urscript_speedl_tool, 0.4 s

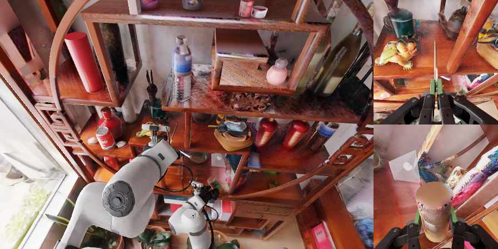R 181 1025 504, 69 17 71, 66 -57 -50, 50. L -61 561 426, 20 56 81, 98 -12 -16, 7. Camera 1099, 1 72 70, 100 -2 0

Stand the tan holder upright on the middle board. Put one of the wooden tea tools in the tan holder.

speedl(in_tool([-0.057, 0.009, -0.055, -0.32, 0.29, -0.94]), a=5) # right
rq_move(226) # right
speedl(in_tool([-0.147, 0.023, -0.048, 0.00, -0.79, -0.52]), a=5) # left
rq_move(255) # left
